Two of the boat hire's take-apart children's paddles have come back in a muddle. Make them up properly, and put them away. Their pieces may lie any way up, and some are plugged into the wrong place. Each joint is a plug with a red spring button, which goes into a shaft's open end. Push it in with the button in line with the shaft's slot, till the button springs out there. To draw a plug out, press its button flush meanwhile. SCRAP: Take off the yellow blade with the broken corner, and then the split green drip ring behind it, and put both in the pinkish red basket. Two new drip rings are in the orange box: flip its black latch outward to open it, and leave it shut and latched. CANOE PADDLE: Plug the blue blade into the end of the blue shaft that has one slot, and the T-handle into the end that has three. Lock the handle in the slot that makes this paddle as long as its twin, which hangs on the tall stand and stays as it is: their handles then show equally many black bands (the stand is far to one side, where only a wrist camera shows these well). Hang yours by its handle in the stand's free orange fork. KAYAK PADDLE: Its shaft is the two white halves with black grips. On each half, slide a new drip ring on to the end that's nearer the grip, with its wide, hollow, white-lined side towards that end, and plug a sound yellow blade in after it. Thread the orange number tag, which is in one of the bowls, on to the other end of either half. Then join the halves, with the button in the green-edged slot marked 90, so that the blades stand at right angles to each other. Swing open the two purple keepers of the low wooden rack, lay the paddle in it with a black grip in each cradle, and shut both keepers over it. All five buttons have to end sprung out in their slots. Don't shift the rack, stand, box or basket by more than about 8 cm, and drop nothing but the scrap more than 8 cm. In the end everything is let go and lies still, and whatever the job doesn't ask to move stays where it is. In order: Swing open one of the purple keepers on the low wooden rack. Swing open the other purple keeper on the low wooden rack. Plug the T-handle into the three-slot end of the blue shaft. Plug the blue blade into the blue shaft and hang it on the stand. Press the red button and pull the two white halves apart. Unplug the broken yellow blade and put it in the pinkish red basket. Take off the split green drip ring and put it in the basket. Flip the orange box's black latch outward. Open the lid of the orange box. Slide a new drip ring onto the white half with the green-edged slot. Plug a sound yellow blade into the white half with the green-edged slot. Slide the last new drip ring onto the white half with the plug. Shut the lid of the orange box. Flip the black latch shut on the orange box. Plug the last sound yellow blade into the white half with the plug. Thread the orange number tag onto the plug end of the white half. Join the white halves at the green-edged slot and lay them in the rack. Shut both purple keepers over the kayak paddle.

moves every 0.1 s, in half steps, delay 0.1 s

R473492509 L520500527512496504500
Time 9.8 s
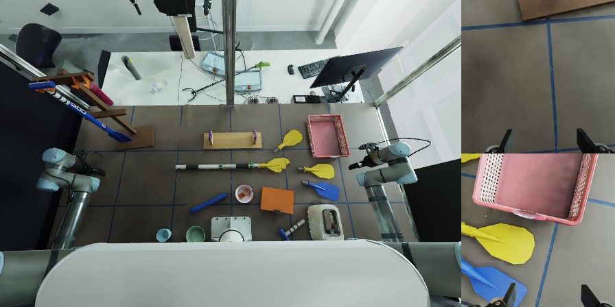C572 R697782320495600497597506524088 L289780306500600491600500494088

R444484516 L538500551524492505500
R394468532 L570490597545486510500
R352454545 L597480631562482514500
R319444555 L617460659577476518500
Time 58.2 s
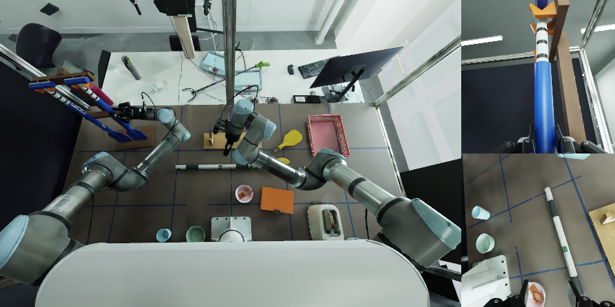C572 R492735330475592470524536590056 L330716383408464487485503599029

hold
R496532500503498503500 L500498500500500500528
R494564500509494505500 L500498500500500500528
R487620499519488509500 L503500501500500500528
R481666497527484513500 L503500501500500500528
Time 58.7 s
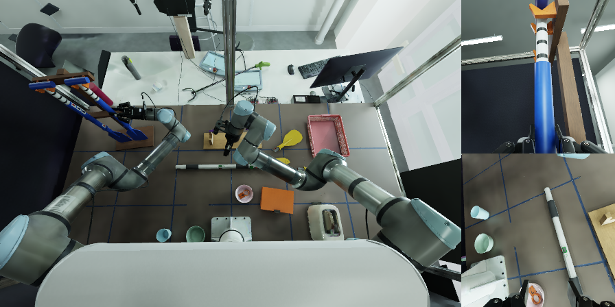C572 R492738331474592471522535591056 L330716383408464487485503599033

R479702496533480517500 L530510505500500500520
R476724495538478519500 L555522508
R474736494539478521500 L603544508500500496500
R474740494539478521500 L641562507501500491500
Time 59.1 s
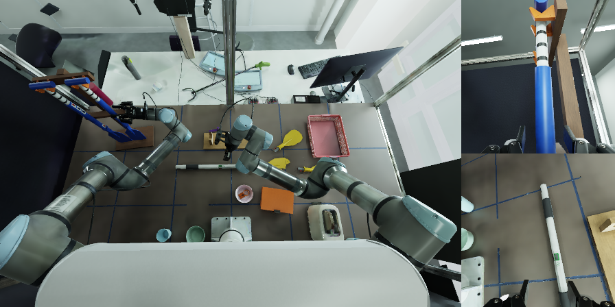C572 R490760331470594481513524596056 L333717384408464487485503599057

R475726493536480520500 L664584483504502468500
R478710494534480519500 L675602458506502446500
R482670494528484515500 L674616429507504422500
R487636495522488512500 L671626406508504404500
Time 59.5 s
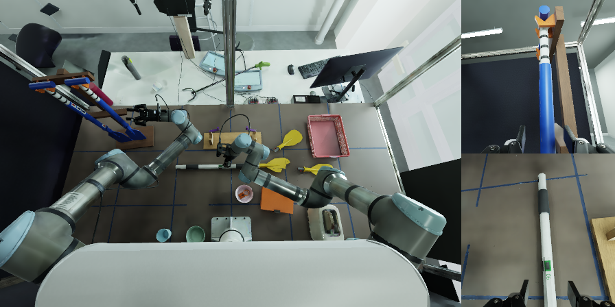C572 R486791330463593494502508600056 L353728382403478487486503599057

R491592495516492508500 L668632392508504393500
R494556496510494504500 L664636383508504387500
R496532495505496502500 L665636381509506384500
R498516496 L666636378510506381500
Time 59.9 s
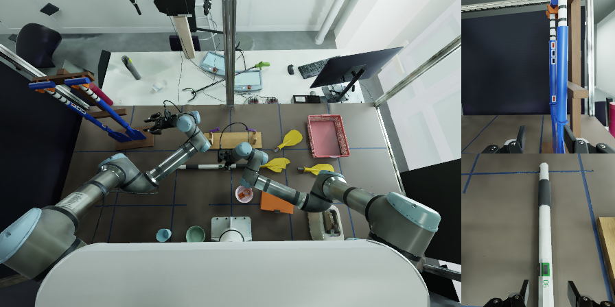C572 R485800330461592498499502600056 L371741371402517488489504599057

R498508496 L668634377510506381500
R499504498 L670632376510506381500
L670630376510506381500
L672628376508506382500
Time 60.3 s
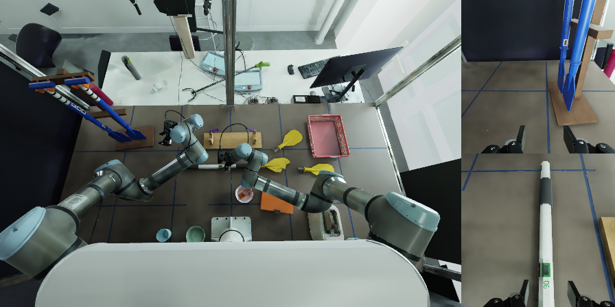C572 R485802330460592498498501600056 L393760355426566493493503600057

L672626376508506382500
L674622375508506382500
L669626379508504389500
L663630386508504393500
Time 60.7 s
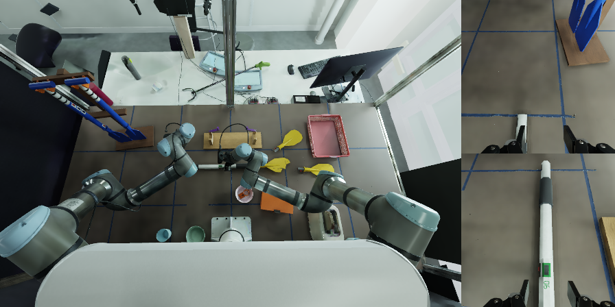C572 R485802330460592498498501600056 L411774342460592497496502600057

L636632410505504418508
L610634431502502443508
L577618456501502465510
L551604472499500481510
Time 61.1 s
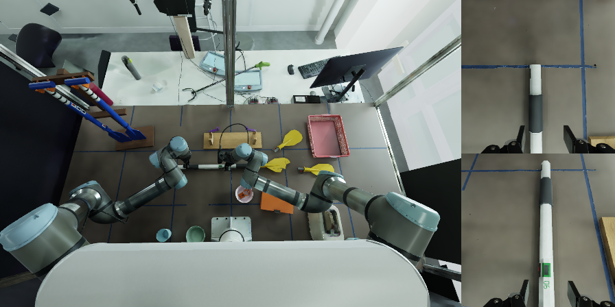C572 R485802330460592498498501600056 L430792331498600500498499600064

L531574485499500492500
L516548491
L507528495
L502514499
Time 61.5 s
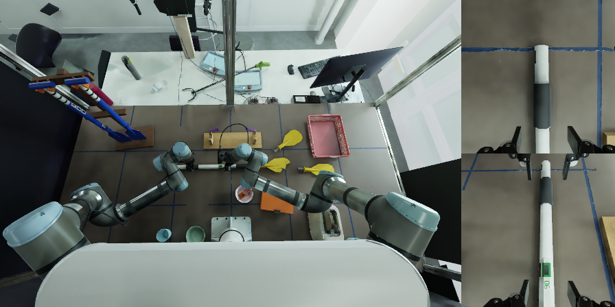C572 R485802329460592498498501600056 L434800329502600500498500600067

L500506500
hold
hold
hold
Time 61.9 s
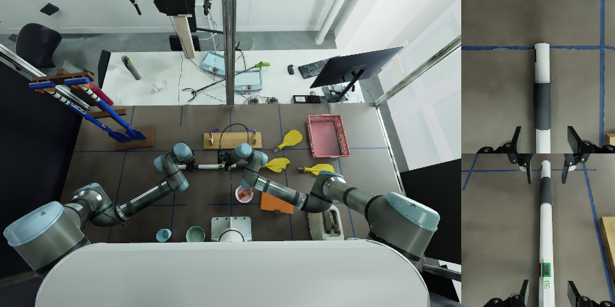C572 R485802329460592498498501600056 L434801329502600500498500600067

hold
R487524501 L498524501
R477546501501502502500 L498548501
R466568501 L496572502501500502500
R460582497502502504500 L496586500
R460580497 L496584500
R464574495 L497578499500500504500
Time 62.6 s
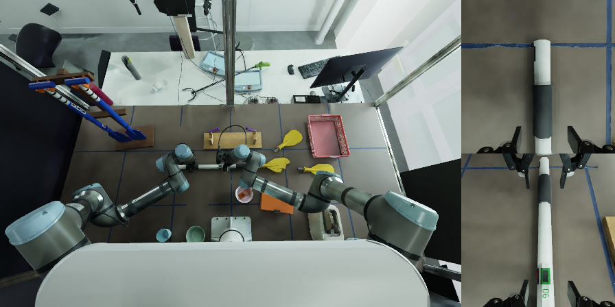C572 R482808330460591499499500600056 L434808329501600500498500600067

R470560495 L498560501
R477548496 L500546500
R485534495501500502460 L500532500501500502460
R490524496501500502460 L500520500500500500460
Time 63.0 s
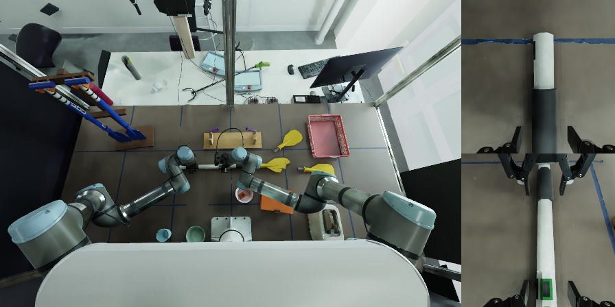C572 R478816330459591500499500600056 L433817329499600500498500600067

R494514496501500502460 L500510500500500500460
R497508497
R498502496500500500460 L502498499500500500460
R500500496500500500470 L502496499500500500464
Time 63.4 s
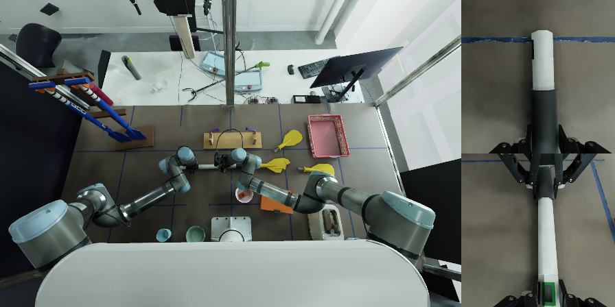C572 R478817330458591500499499600029 L433818329499600500498500600037

R500500496500498500471 L502496499500500500464
R500500496500498500471 L502496499500500500464
R500500496500498500471 L502496499
hold
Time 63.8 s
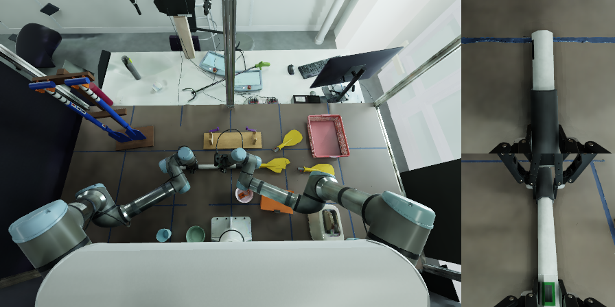C572 R478817330458591500499499600029 L433818329499600500498500600037

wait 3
L481500501
L459500500
L439498499
L422498500
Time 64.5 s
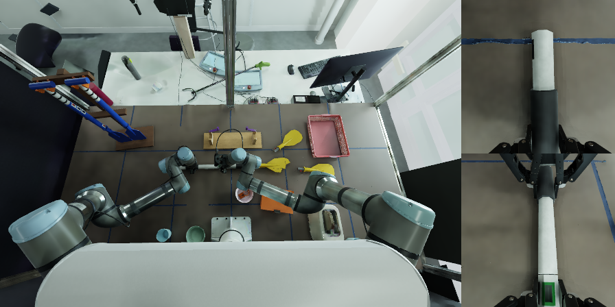C572 R477817330458591500498499600029 L431817329500600500498500600037

L420500500
L427498502
L442500500
L453498502
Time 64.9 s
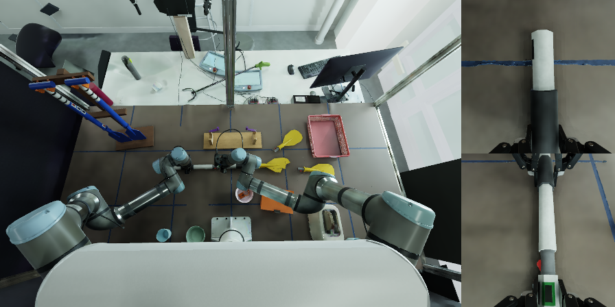C572 R477817330458591500498499600029 L423817329499600500498500600037

L468500502
L479500502
L487500501
L492500501
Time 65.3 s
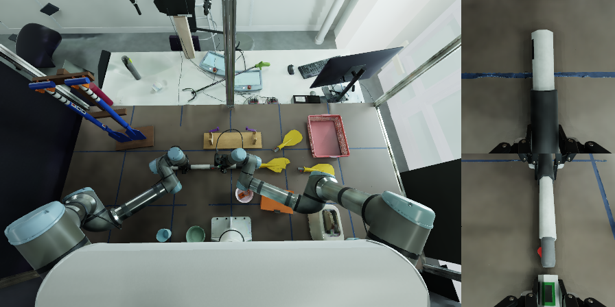C572 R478817329458591500498499600029 L419817329499600500498500600037

L494500502
L496500502
hold
hold
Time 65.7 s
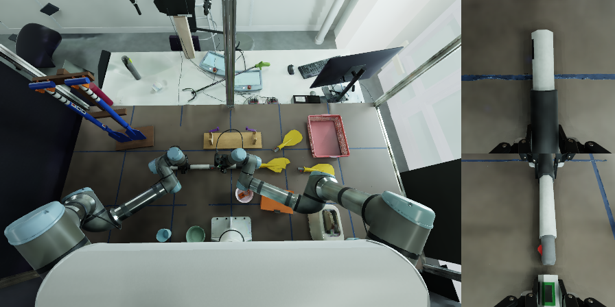C572 R478817329458591500498499600029 L419817329499600500498500600037

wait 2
R500498500500500500530 L496470500
R501498502500500500530 L494440500
R501496502500500500530 L494398496500516500490
R503496501500500500530 L498364490500534500490
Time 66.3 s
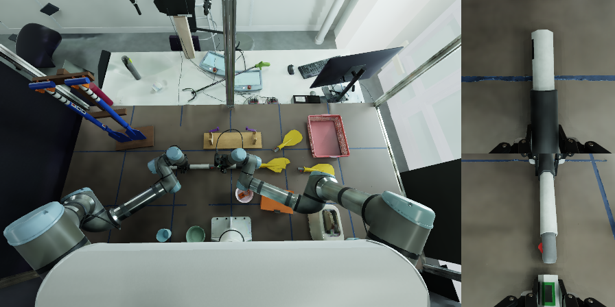C572 R478817329458591500498499600030 L418814329499600500498500600037

R515468500500500500526 L509374481500566500490
R529442501500500500510 L520394475500590500490
R566404503 L528426469500610500490
R598376503499502503500 L536450466500620500490
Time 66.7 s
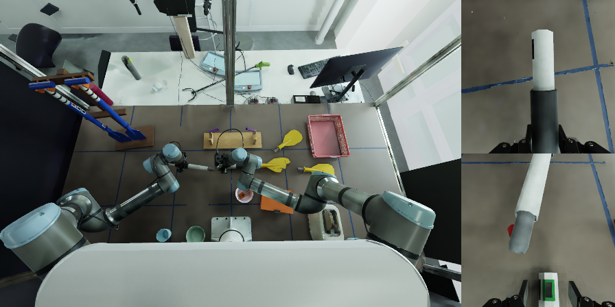C572 R480813329458591500498500600059 L419799327500600500527500596037

R647396505500502504500 L539468464500626500490
R685422504499500507500 L543482463500630500490
R713454503499500509500 L547488461500632500490
R730478503498500512500 L547494461500632500490
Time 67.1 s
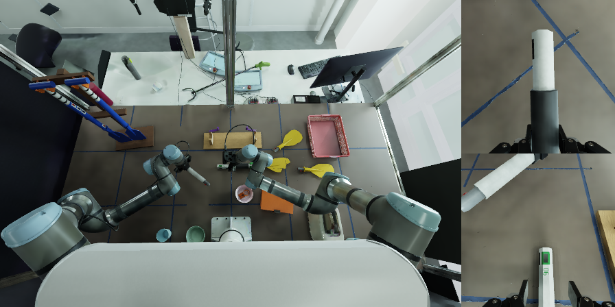C572 R494802330457590500499500600059 L423795323500600500567500575037

R737490502499500513500 L547496461500632500490
R741496503499500513500 L548498463500632500490
R743500502500500515500 L549498462500632500490
R743502502500500515500 L549498462500632500490
